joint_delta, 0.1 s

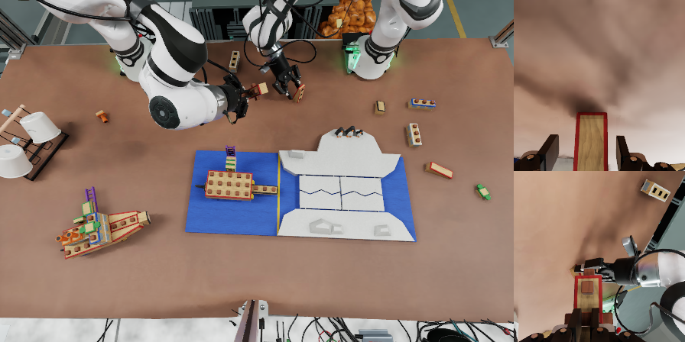R joints -6 28 53 -104 28 110 113, 331 -16 271, -61 43 -67, -79 -30 53, 13. L joints -73 26 -13 -131 41 112 15, 153 177 35, 48 54 -69, -74 68 1, 57. Camera 826 30 936, -33 -2 -94, 0 100 -2

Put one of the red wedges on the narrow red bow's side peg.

R501501499501498500501487 L506497506476513533482501
